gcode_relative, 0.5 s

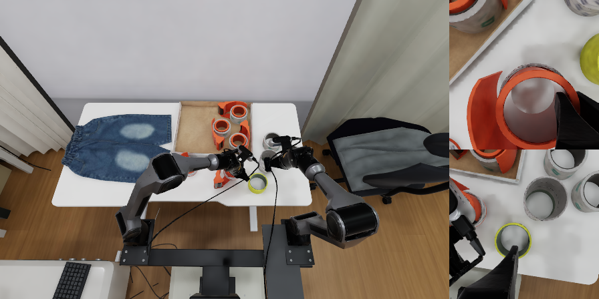R 242 -250 197, 32 7 -95, 16 -99 -1, 99. L 253 -90 83, 20 -19 -96, -70 -71 -1, 10. Camera -163 -19 1061, 48 -1 -88, 0 -100 1

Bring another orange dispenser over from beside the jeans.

T1 G91 G1 X0.0 Y0.0 Z0.0 A0.0 B0.0 C0.0 S99.8
T2 G91 G1 X0.4 Y1.3 Z-0.4 A0.2 B0.1 C0.0 S0.0
